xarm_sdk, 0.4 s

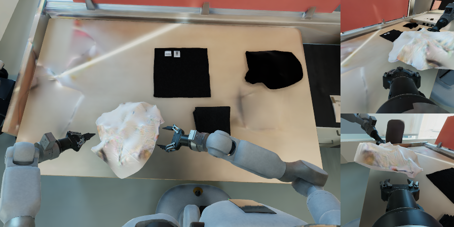R 352 250 98, 22 79 -58, 96 -27 0, 80. L 348 553 107, 48 -55 -68, -75 -66 0, 0. Camera 116 206 1092, 33 0 -94, 4 -100 1
right.set_servo_cartesian([352.2, 250.1, 98.1, -179.6, -54.8, 73.8])
right.set_gripper_position(667)
left.set_servo_cartesian([347.7, 553.0, 106.9, 179.6, -46.8, -48.5])
left.set_gripper_position(0)

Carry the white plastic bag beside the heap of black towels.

right.set_servo_cartesian([351.9, 209.9, 131.1, -180.0, -56.1, 75.0])
right.set_gripper_position(669)
left.set_servo_cartesian([351.0, 487.8, 130.6, 178.8, -46.8, -49.2])
